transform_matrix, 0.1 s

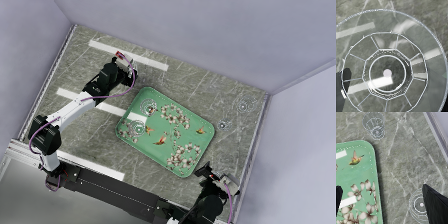R 269 -369 286, 86 -26 -44, -31 -95 -6, 86. L 566 140 111, 82 -21 -53, -24 -97 0, 77. Camera 281 -163 1121, 16 6 -99, 35 -94 0
right matrix: 0.398 -0.311 0.863 0.269 -0.186 -0.948 -0.256 -0.369 0.898 -0.059 -0.436 0.286; gripper: 0.086
left matrix: 0.515 -0.243 0.822 0.566 -0.125 -0.970 -0.208 0.140 0.848 0.005 -0.530 0.111; gripper: 0.077

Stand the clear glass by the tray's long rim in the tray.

right matrix: 0.397 -0.312 0.863 0.269 -0.186 -0.948 -0.256 -0.369 0.898 -0.059 -0.435 0.286
left matrix: 0.519 -0.245 0.819 0.566 -0.127 -0.970 -0.209 0.139 0.845 0.004 -0.534 0.108; gripper: 0.036
